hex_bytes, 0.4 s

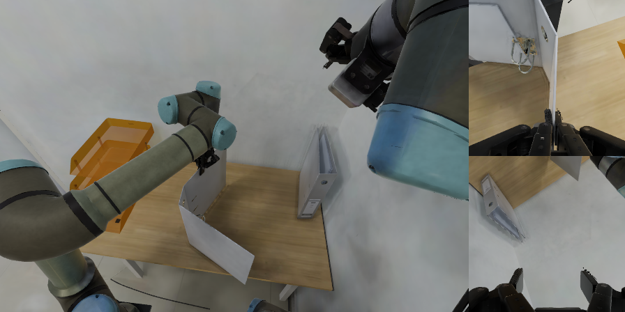R 208 189 385, 13 67 73, -77 -39 50, 69. L -101 652 540, -13 97 -22, -88 0 48, 4. Camera 986, 3 73 69, 100 -4 0

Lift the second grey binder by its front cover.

81E7C480282581281636480B81680F80A80C7F4FFC
